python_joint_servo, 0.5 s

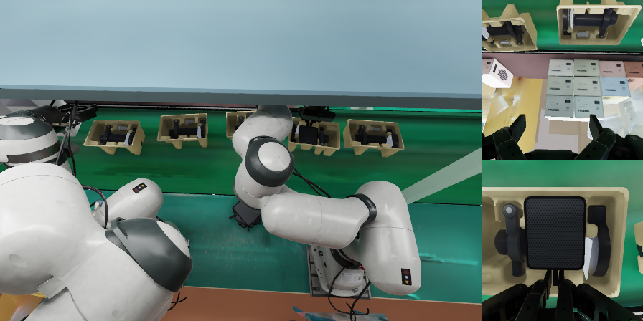R joints -94 -77 93 -126 81 100 147, 520 -264 99, 0 -1 -100, 13 99 -1, 14. L joints 49 -57 0 -169 -65 135 -92, 344 536 384, 84 -2 -55, 1 100 -2, 89. Camera -107 -3 919, 46 4 -89, 5 -100 -2
right.servo_j([-1.644, -1.343, 1.623, -2.201, 1.415, 1.754, 2.572])
right.gripper.move(0.014)
left.servo_j([0.859, -0.991, -0.008, -2.953, -1.143, 2.348, -1.610])
left.gripper.move(0.089)

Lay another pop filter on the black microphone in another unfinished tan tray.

right.servo_j([-1.637, -1.337, 1.592, -2.201, 1.393, 1.734, 2.574])
right.gripper.move(0.020)
